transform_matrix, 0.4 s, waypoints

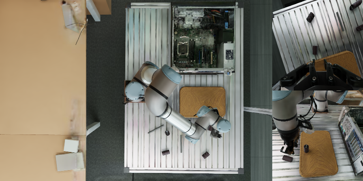R 515 -200 99, 3 -1 -100, -95 32 -3, 38. Camera 52 -37 2010, -2 2 -100, 100 1 -2
matrix: -0.320 -0.947 0.028 0.515 -0.947 0.320 -0.007 -0.200 -0.002 -0.029 -1.000 0.099; gripper: 0.038

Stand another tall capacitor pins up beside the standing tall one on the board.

matrix: -0.331 -0.944 0.003 0.526 -0.944 0.331 -0.007 -0.247 0.005 -0.005 -1.000 0.079; gripper: 0.055
